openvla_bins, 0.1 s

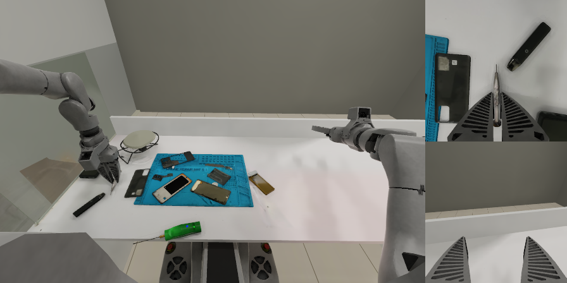R 512 -53 753, 19 -18 97, 98 12 -17, 119. L -417 163 731, 1 81 59, -99 9 -10, 14. Base. Camera 581, 0 -81 -59

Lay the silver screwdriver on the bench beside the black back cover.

128 128 128 128 128 128 253 128 128 128 128 128 128 14 128 128 128
